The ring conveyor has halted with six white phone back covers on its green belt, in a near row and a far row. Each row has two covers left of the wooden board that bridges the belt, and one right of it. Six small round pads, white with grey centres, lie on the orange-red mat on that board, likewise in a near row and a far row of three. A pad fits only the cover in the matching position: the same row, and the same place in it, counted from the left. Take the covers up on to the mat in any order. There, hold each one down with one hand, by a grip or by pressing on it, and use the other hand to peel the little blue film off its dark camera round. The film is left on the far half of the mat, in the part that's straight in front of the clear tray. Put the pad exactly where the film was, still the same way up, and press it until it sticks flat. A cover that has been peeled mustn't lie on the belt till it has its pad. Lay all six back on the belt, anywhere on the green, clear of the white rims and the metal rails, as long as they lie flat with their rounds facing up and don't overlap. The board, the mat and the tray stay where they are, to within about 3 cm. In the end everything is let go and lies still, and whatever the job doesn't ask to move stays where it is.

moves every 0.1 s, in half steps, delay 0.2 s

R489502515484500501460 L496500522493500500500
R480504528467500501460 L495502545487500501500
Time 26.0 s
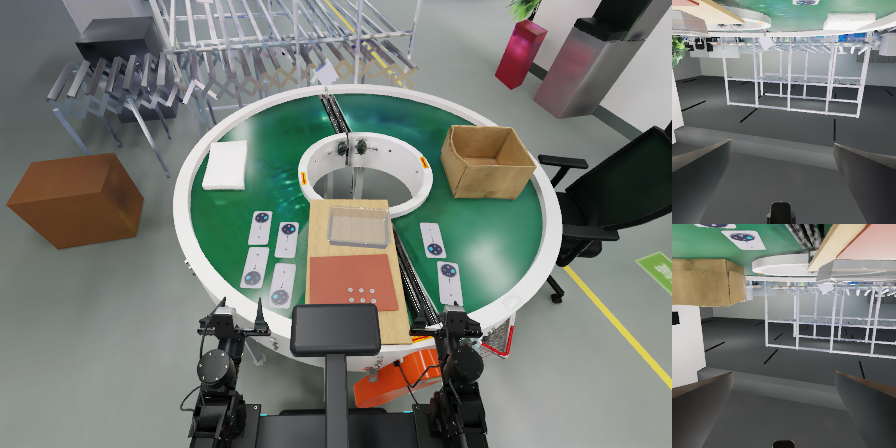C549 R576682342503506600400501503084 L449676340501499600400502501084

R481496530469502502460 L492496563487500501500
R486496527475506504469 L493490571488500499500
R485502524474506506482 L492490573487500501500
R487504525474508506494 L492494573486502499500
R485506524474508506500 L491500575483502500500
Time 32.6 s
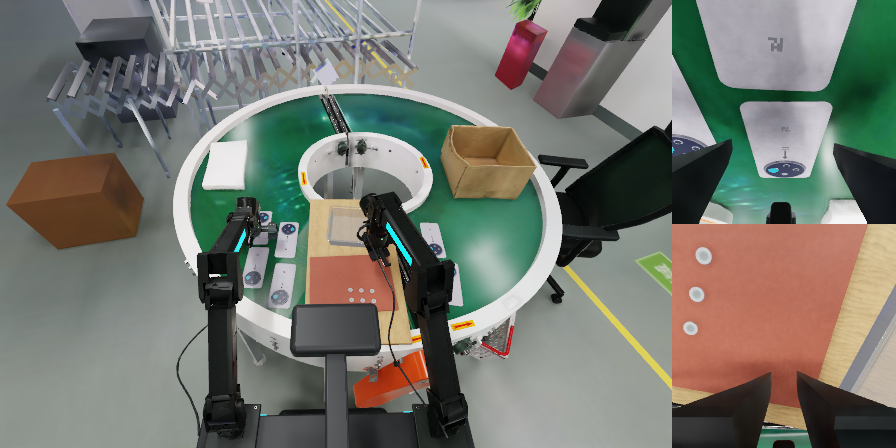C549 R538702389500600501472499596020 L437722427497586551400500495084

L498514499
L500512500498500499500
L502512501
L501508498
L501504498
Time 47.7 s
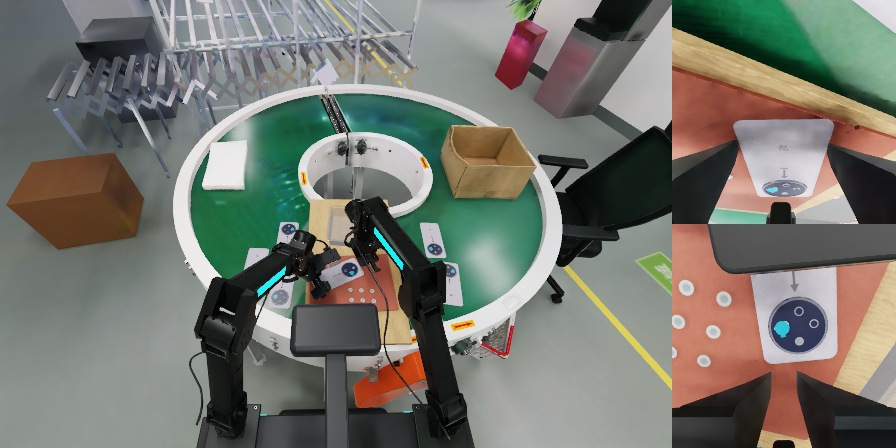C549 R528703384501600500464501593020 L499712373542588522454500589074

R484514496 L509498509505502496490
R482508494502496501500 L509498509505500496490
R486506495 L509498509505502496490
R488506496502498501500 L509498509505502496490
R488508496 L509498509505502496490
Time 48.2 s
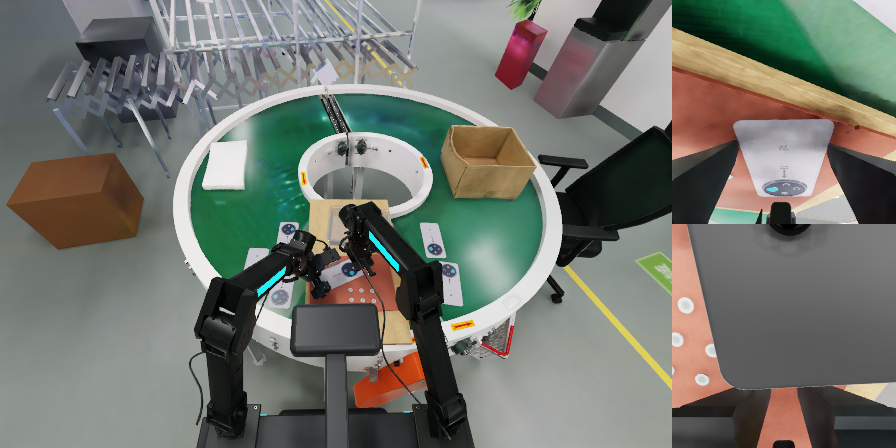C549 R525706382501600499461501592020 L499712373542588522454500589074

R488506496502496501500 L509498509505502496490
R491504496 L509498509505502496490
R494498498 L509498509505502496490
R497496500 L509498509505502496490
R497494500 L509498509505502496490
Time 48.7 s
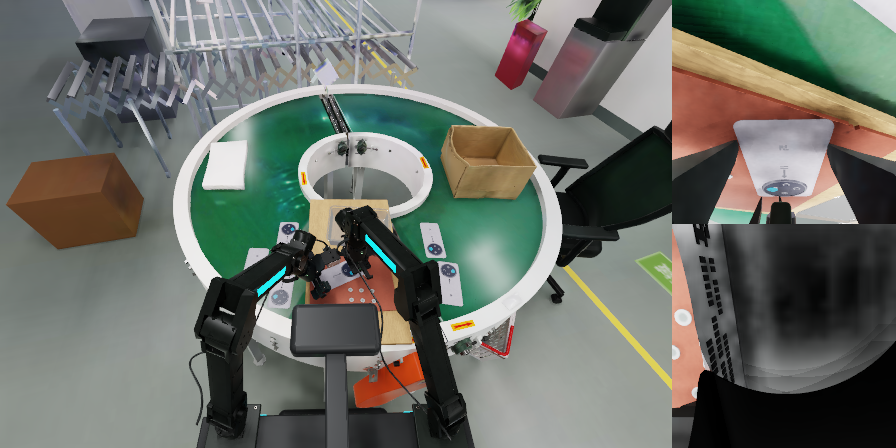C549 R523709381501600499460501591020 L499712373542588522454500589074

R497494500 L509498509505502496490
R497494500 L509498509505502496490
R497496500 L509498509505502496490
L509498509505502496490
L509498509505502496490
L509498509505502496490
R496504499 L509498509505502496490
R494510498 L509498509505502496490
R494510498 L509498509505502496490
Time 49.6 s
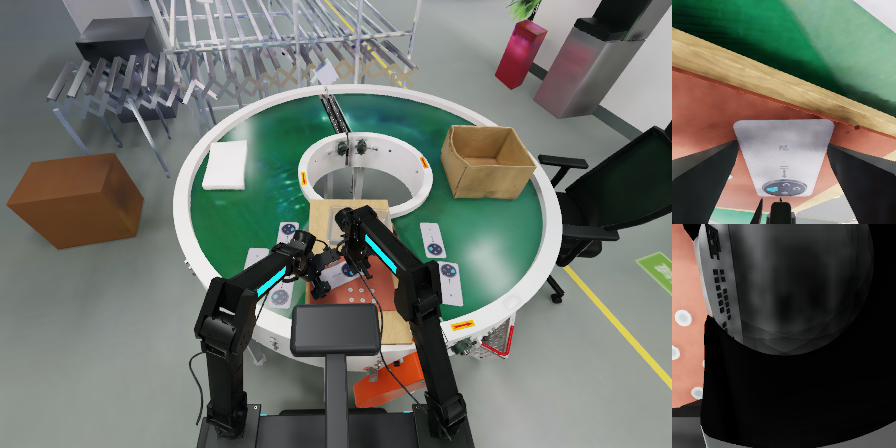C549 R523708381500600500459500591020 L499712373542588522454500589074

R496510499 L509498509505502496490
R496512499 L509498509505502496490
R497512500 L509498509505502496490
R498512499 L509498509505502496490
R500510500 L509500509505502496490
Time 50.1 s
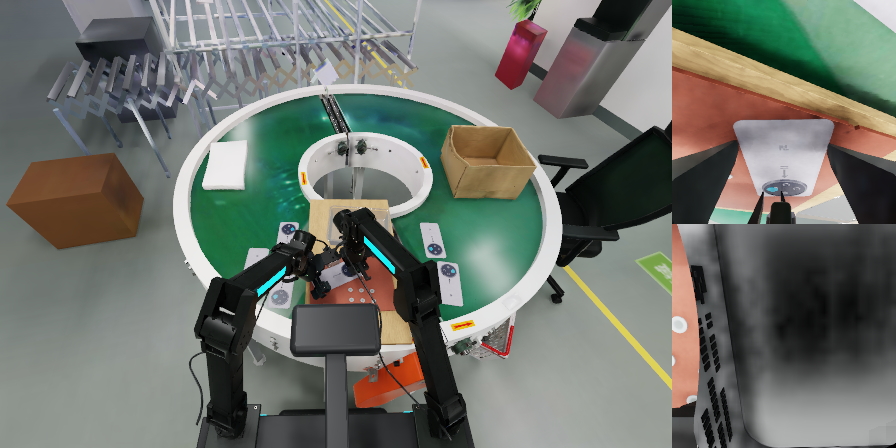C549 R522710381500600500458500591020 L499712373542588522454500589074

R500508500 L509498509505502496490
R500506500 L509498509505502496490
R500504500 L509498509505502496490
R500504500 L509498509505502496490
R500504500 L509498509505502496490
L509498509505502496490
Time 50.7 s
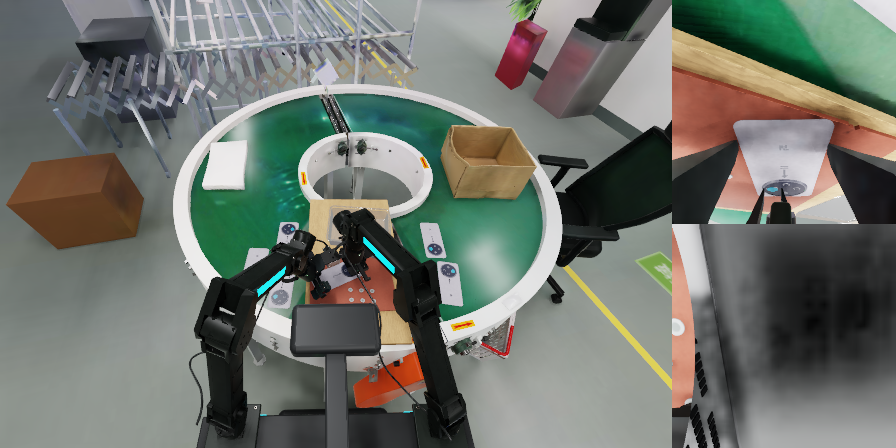C549 R522711381500600500458500591020 L499712373542588522454500589074

L509498509505502496490
L509498509505502496490
R500504500 L509498509505502496490
R500506500 L509498509505502496490
R500506500 L509498509505502496490
R500506500 L509498509505502496490
R500506500 L509498509505502496490
R500504500 L509498509505502496490
R500506500 L510498510505502496490
R500506500 L509498509505502496490
R500504500 L509498509505502496490
R500504500 L509498509505502496490
R500504500500500500480 L509498509505502496490
R500504500500500500480 L509498509505502496490
R500506500500500500489 L509498509
R500506500500500500489 L509498509
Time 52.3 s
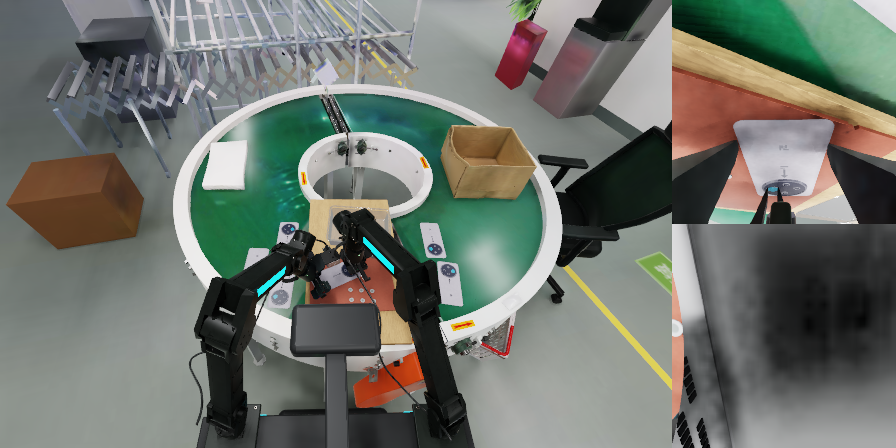C549 R521711381500600500459500591011 L499712373542588522454500589074

R504490501500502500489 L509498509
R509474501 L509498509
R535474510500510500490 L509498509
R556476518500514500490 L509498509
R562480520500514500490 L509498509
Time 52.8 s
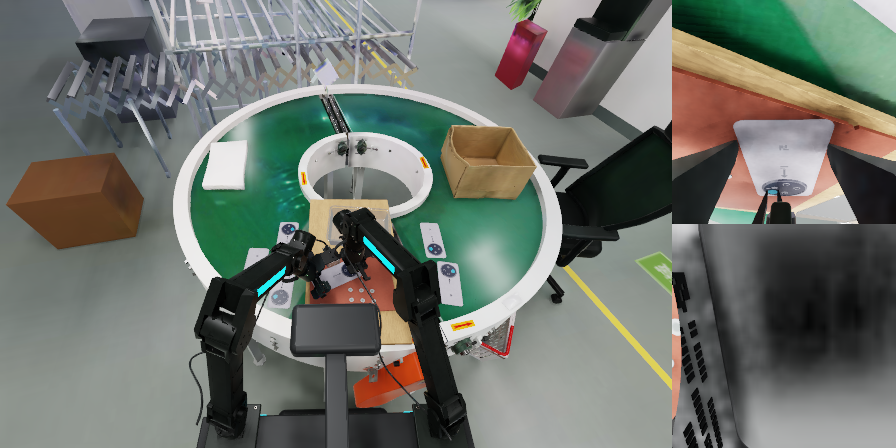C549 R522710381500600500460500592011 L499712373542588522454500589074

R537482510500508500490 L509498509
R524486508502504501490 L509498509
R523492506502504501490 L509498509
R527494507502506501490 L509498509
R526494509 L509498509
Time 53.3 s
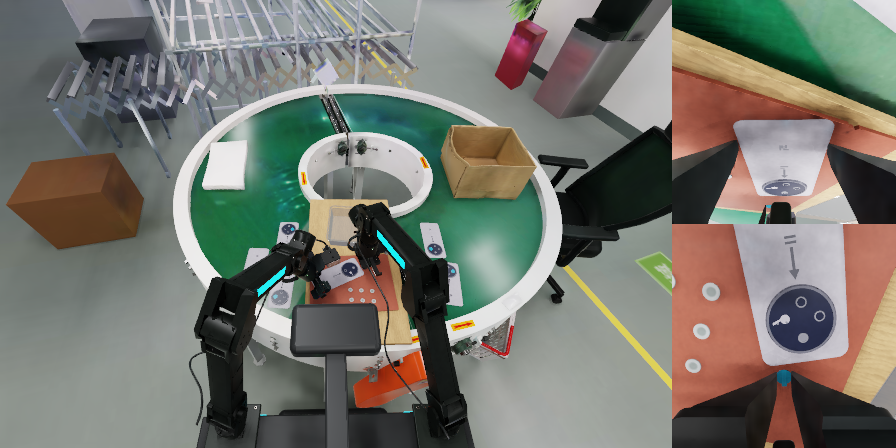C549 R532709385500600499468501595011 L499712373542588522454500589074

R517492507 L509498509
R506494505503500500490 L509498509
R502500501 L509498509
R500504500 L510498507
R502504501 L509498509
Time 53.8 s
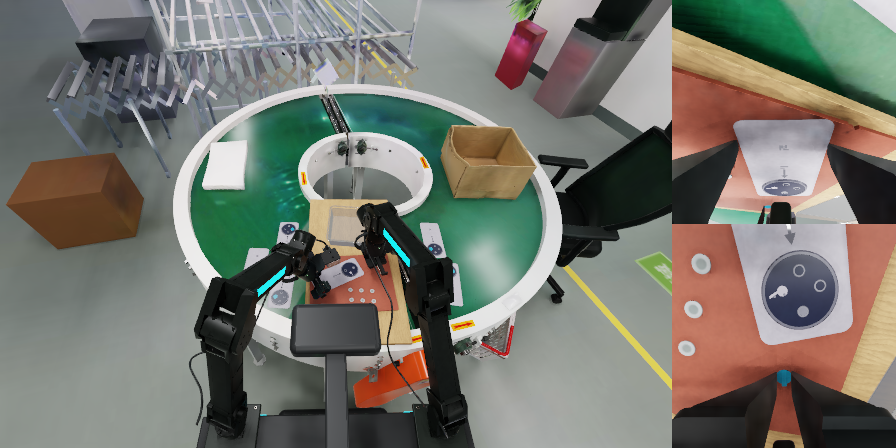C549 R537710386500600499472501596011 L499712373542588522454500589074

R500500503 L509498509
R500496503 L509498509
R500494503 L509498509
R500496503 L509498509
R502496501 L509498509
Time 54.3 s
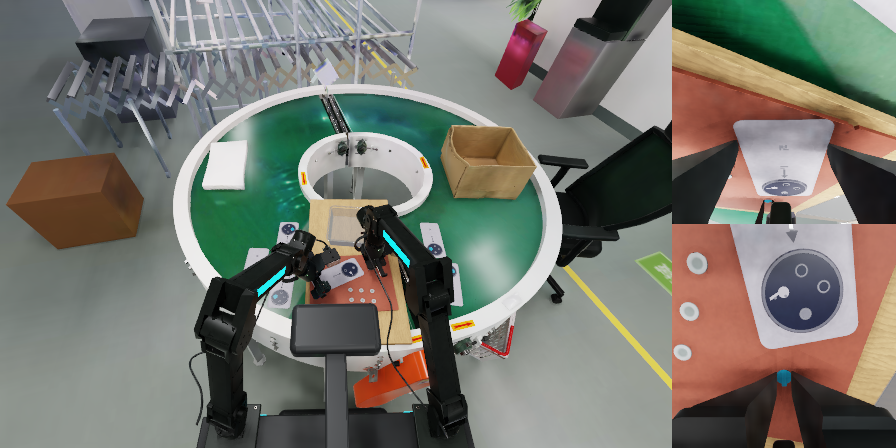C549 R537712386500600499472501596011 L499712373542588522454500589074

R500494503 L509498509
R500496503 L509498509
R502496501 L509498509
R502496501 L509498509
R502496501 L509498509
R502496501 L509498509
L509498509
L509498509
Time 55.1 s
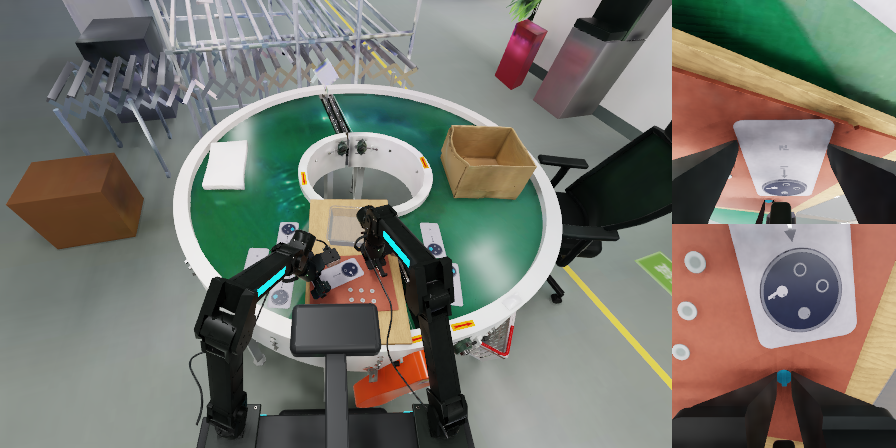C549 R537712387501600500472500596011 L499712373542588522454500589074

L509498509
L509498509
L509498509
R500500500499500502514 L509498509
R500500500499500502513 L509498509
R495484494499500502509 L509498509
R489468487 L509498509
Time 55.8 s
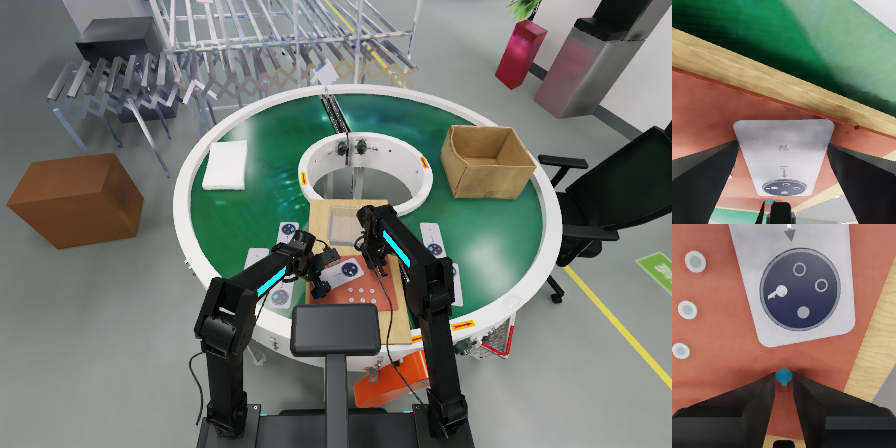C549 R537712387501600500472500596014 L499712373542588522454500589074

R472468467 L509498509
R455476450 L509498509
R462490458 L509498509
R467498464 L509498509
R466500461 L509498509
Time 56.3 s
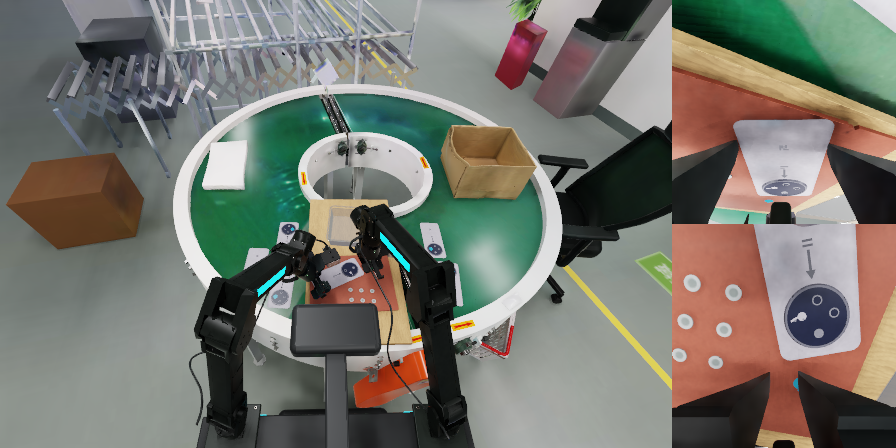C549 R532706380501600500470500595023 L499712373542588522454500589074

R463500459 L509498509
R461502462 L509498509
R471506469 L509498509
R476506475 L509498509
R485504487 L509498509
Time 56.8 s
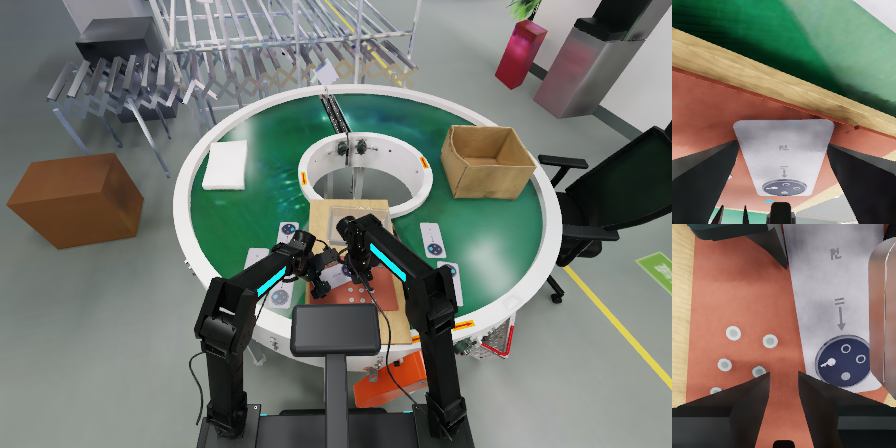C549 R524705371501600499470501596023 L499712373542588522454500589074

R494502495 L509498509
L509498509
L509498509
L509498509
L509498509
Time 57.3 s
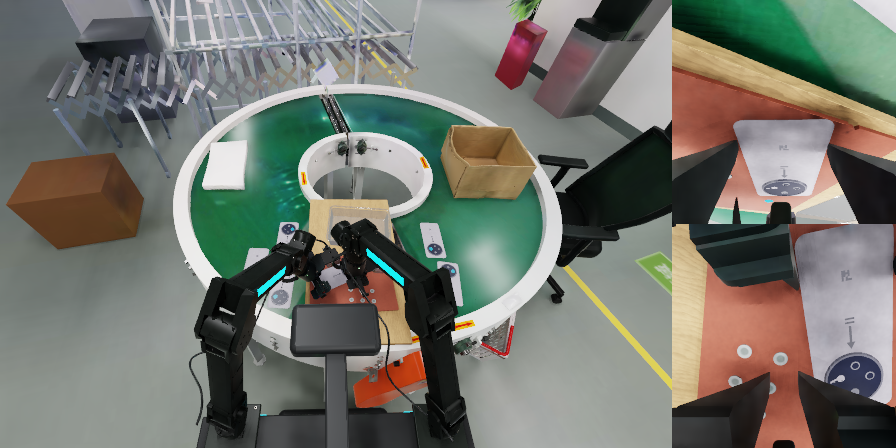C549 R521706368500600500471500596023 L499712373542588522454500589074

L509498509
L509498509
R498508499498500503500 L509498509
R495516496498500506500 L509498509
R494514495 L509498509
R492512497 L509498509
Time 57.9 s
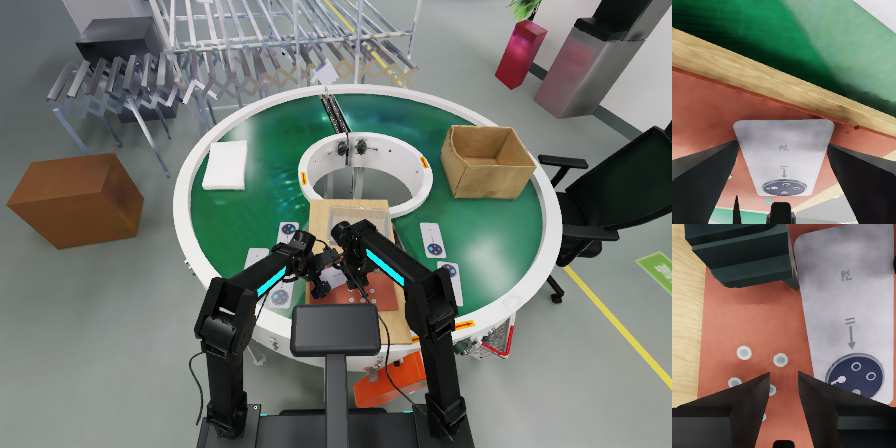C549 R521707367500600499472500596023 L499712373542588522454500589074

R492510497498500506500 L509498509
R494510495498500506500 L509498509
R495512496498500506500 L509498509
R496514499498500506500 L509498509
R497512500 L509498509
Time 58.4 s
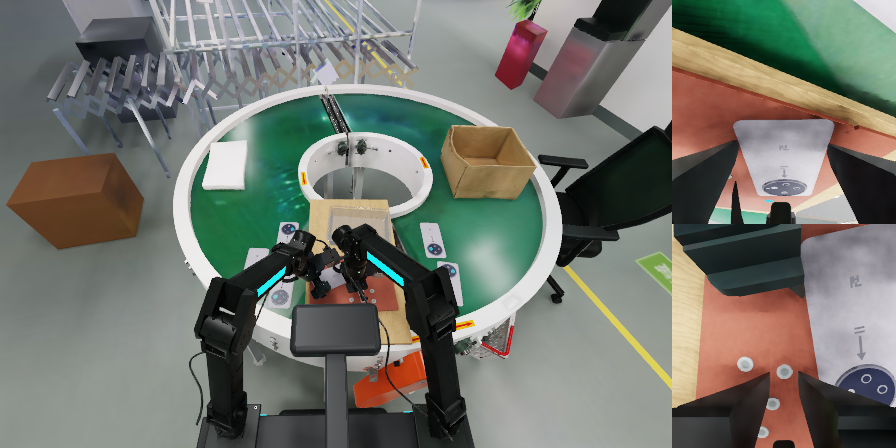C549 R520710366497600499472501596023 L499712373542588522454500589074

R496510499 L509498509
R496506499 L509498509
R496504499 L509498509
R497504500 L509498509
R497504500 L509498509
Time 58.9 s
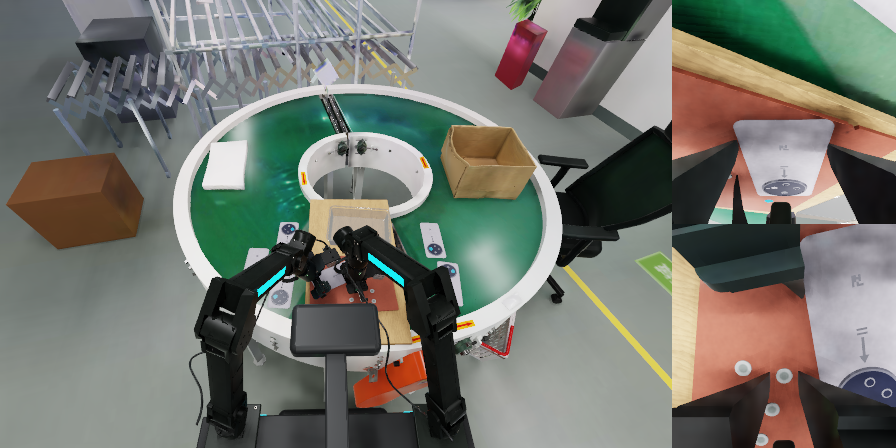C549 R520712366495600498473500596023 L499712373542588522454500589074

R496504499 L509498509
R497504500 L509498509
R497504500 L509498509
L509498509
L509498509
R500490503 L509498509
R501476506 L509498509
R519470526 L509498509
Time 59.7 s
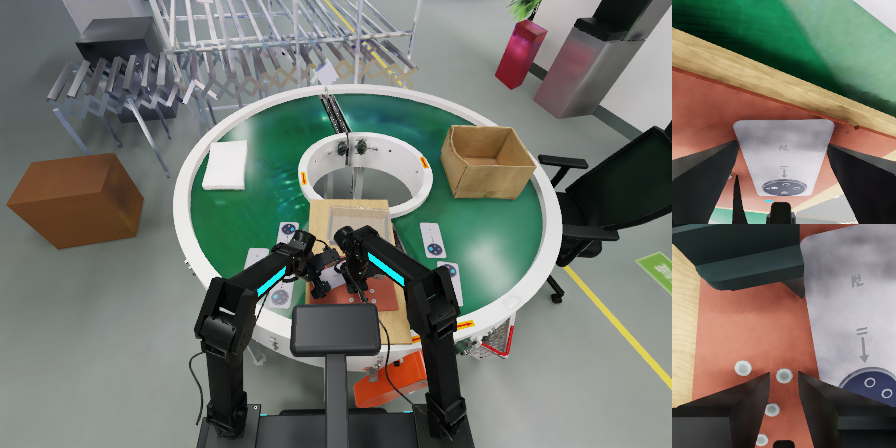C549 R520712366494600498473500596023 L499712373542588522454500589074

R534472539 L509498509
R541482539 L509498509
R526490516 L509498509
R517496510 L509498509
R517500514 L509498509
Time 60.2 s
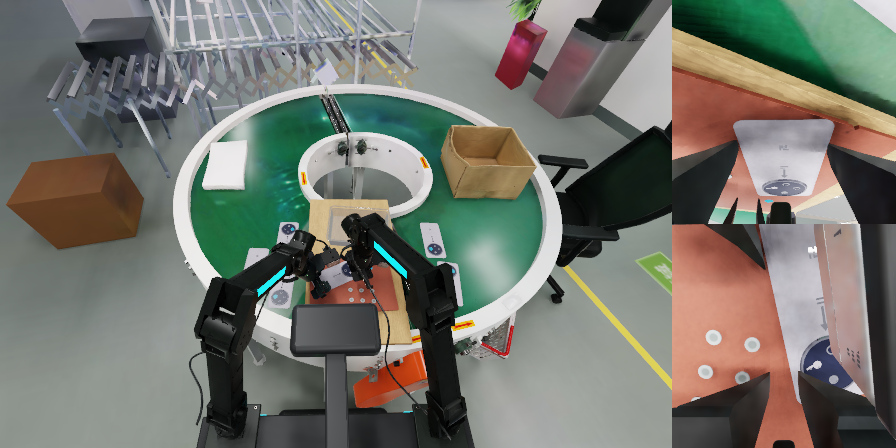C549 R524708375493600499473499596023 L499712373542588522454500589074

R520502517 L509498509
R519500514 L509498509
R515498511 L509498509
R514498508 L509498509
R514498508 L509498509
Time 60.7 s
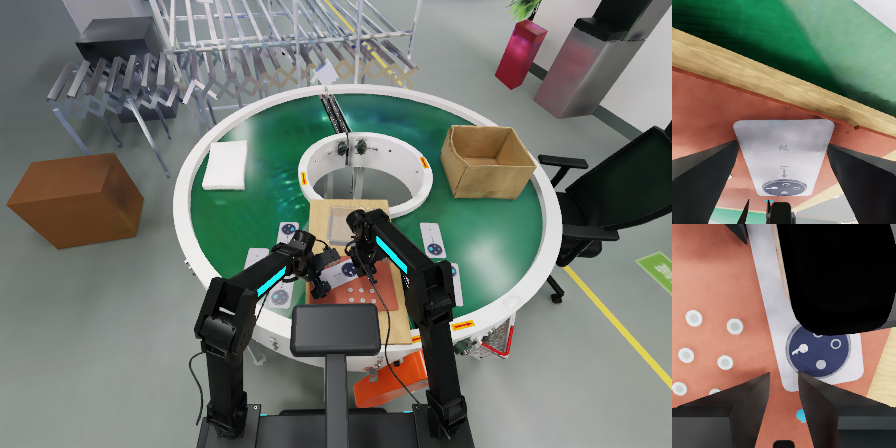C549 R527709379493600499473499596023 L499712373542588522454500589074

R513498507 L509498509
R514498508 L509498509
R510496503 L509498509
R507496497 L509498509
R504494495 L509498509
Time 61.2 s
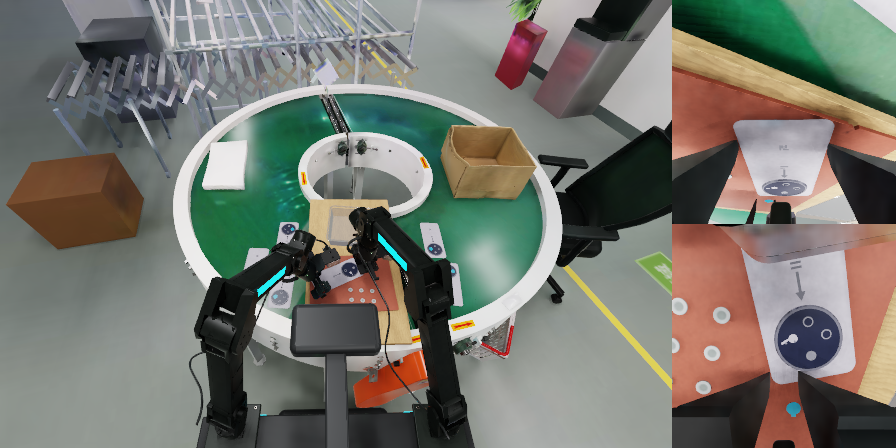C549 R529709382493600499472499596023 L499712373542588522454500589074

R504494495 L509498509
R504494495 L509498509
R504496495 L509498509
R502496497 L509498509
R503496500 L509498509
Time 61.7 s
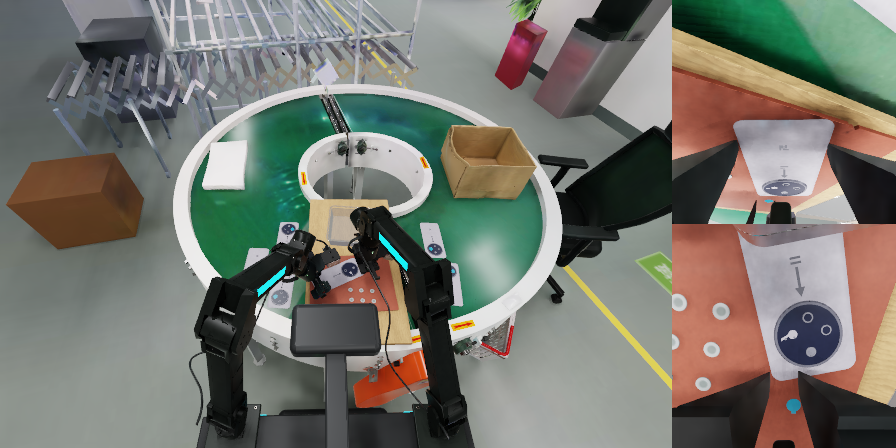C549 R529709382493600498472500596023 L499712373542588522454500589074

L509498509
L509498509
L509498509
L509498509
R495498489 L509498509
R488498479 L509498509
R476496465 L509498509
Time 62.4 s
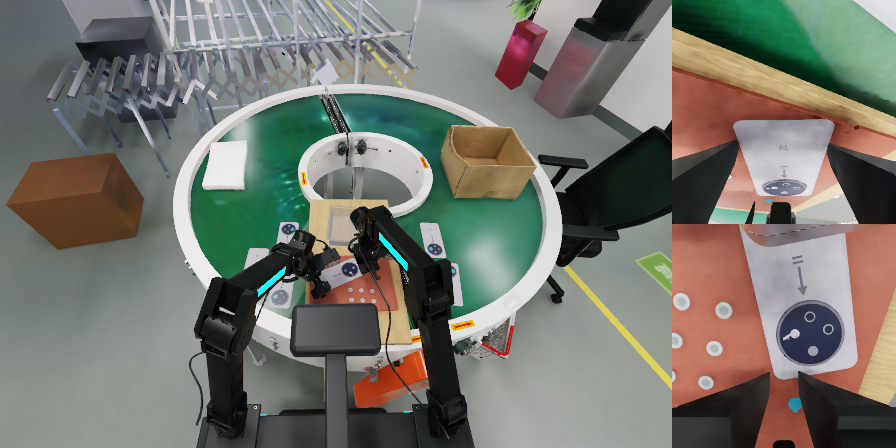C549 R530709381494600497472501596023 L499712373542588522454500589074

R469494461 L509498509
R472492463 L509498509
R478496472 L509498509
R485502480503502502500 L509498509
R487504483 L509498509
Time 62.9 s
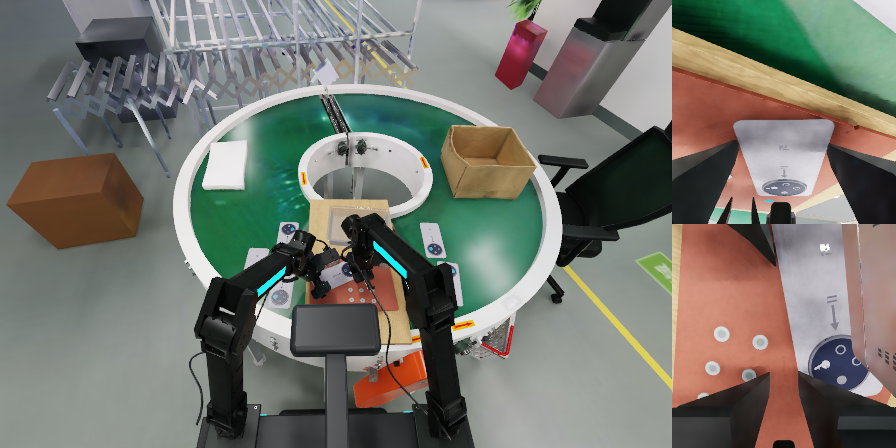C549 R524708372494600497471501596023 L499712373542588522454500589074

R488502486 L509498509
R489500487 L509498509
R491502489 L509498509
R491502489 L509498509
R491502489 L509498509
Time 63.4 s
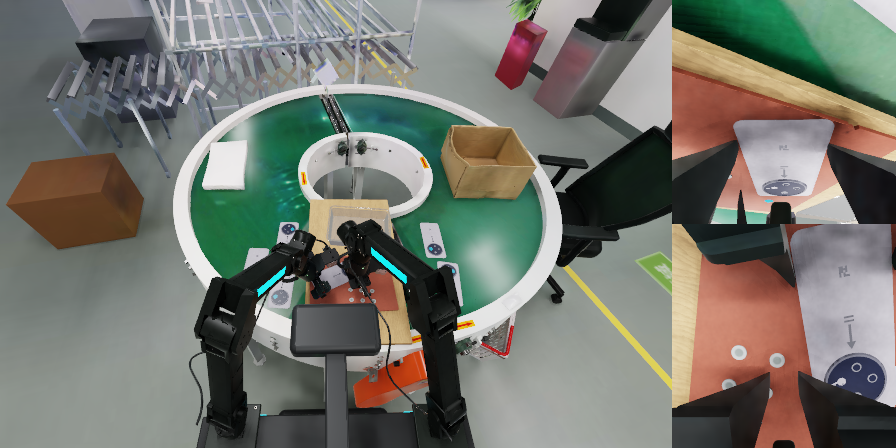C549 R522709368494600498472500596023 L499712373542588522454500589074

R493500493 L509498509
R497500498 L509498509
L509498509
L509498509
L509498509
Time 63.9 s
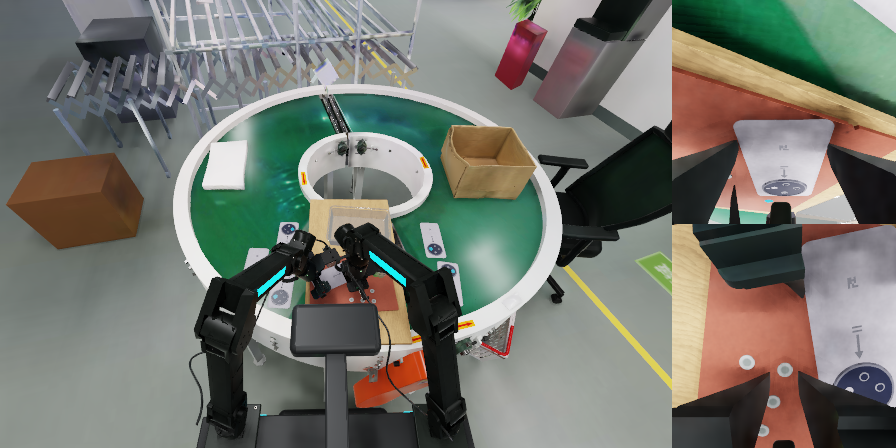C549 R520709366494600498472500596023 L499712373542588522454500589074

L509498509
L509498509
L509498509
L509498509
R499504502 L509498509
R497510500 L509498509
R497516500 L509498509
R500518500 L509498509
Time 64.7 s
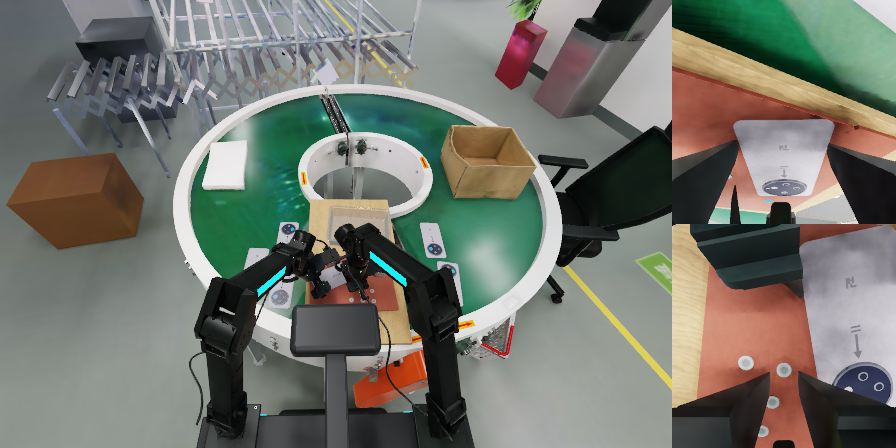C549 R520709366493600499472500596023 L499712373542588522454500589074

R500518500 L509498509
R500512500 L509498509
R500508500 L509498509
R502506501 L509498509
R500506500 L509498509
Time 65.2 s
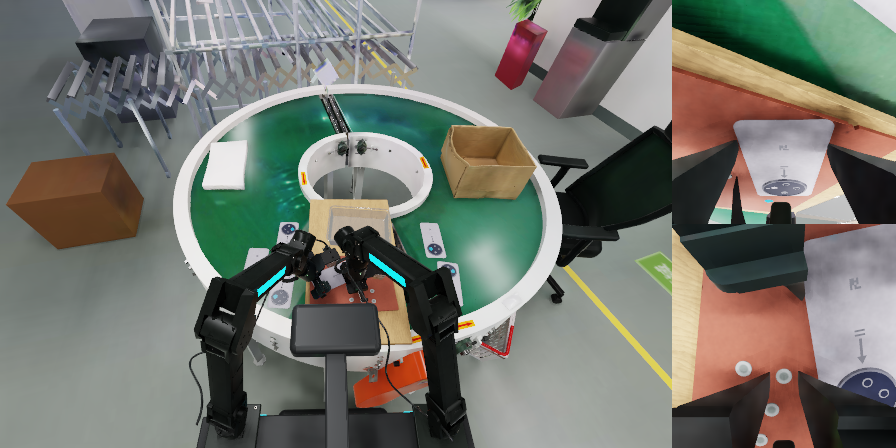C549 R520711366493600499472499596023 L499712373542588522454500589074

R500506500 L509498509
R500506500 L509498509
R500504500 L509498509
L509498509
L509498509
R500502500498500499477 L509498509
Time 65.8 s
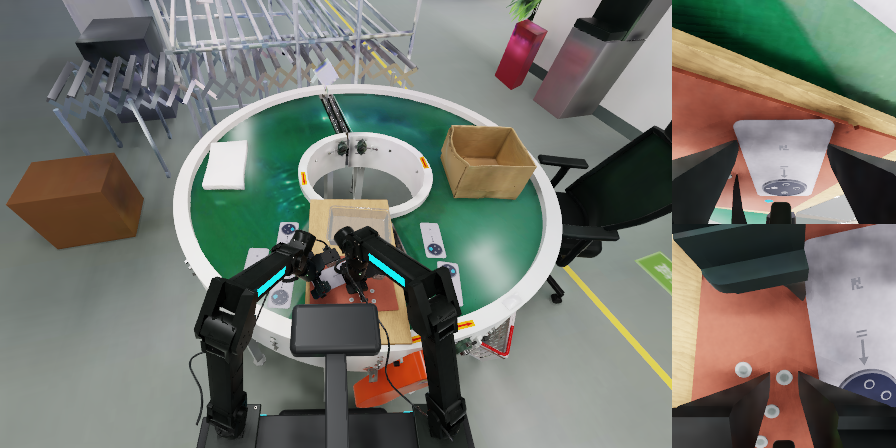C549 R520712366493600499472500596023 L499712373542588522454500589074

R500502500498500499477 L509498509
R502502497497500500489 L509498509
R504502495497500500489 L509498509
R501488496497500500489 L509498509
R501476496 L509498509
